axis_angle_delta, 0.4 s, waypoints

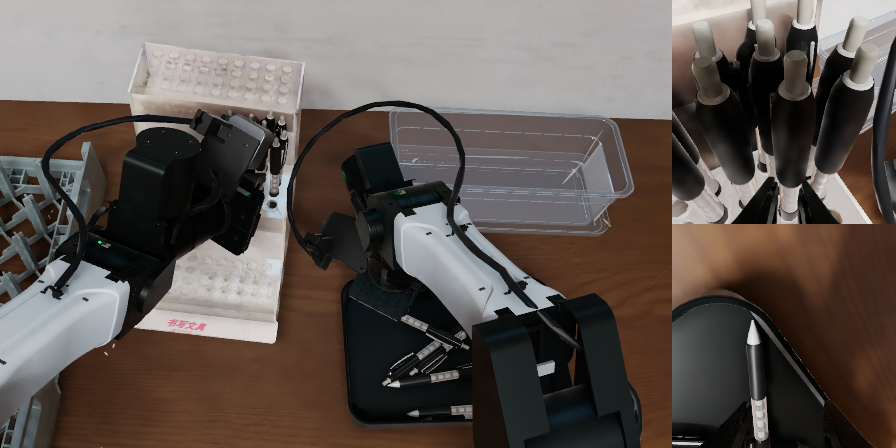R 432 -169 64, 23 -15 -96, 83 -49 27, 32. L 492 1 198, 73 -53 -45, -58 -81 1, 9. Camera 2 -7 879, 53 -10 -84, -4 -100 9

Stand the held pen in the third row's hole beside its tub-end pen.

right position: 0.1 0.1 -0.1; rotation: -0.19 0.32 0.93 0.4; gripper: 2.0
left position: 0.0 0.1 0.0; rotation: -0.47 0.88 0.02 0.4; gripper: 2.1
